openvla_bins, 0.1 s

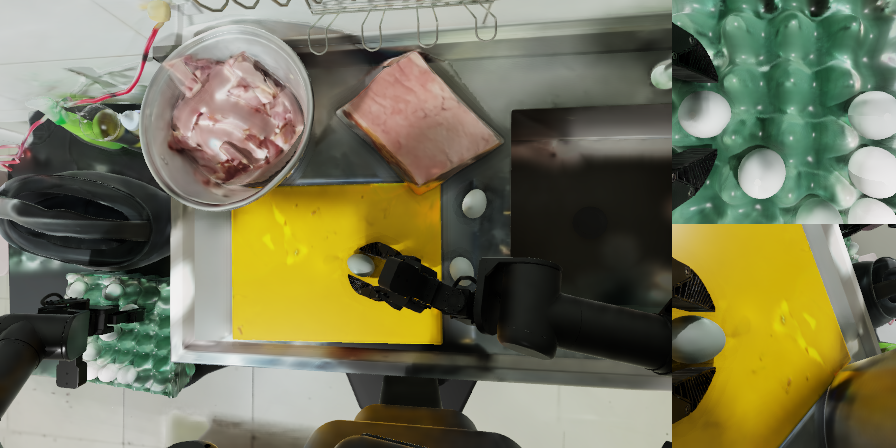R 48 80 862, -63 -20 75, 40 -91 9, 49. L -504 213 1078, 13 7 99, -99 -5 13, 60. Camera 1081, -16 0 -99

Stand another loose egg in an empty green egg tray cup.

128 128 128 128 128 128 91 128 128 128 128 128 128 151
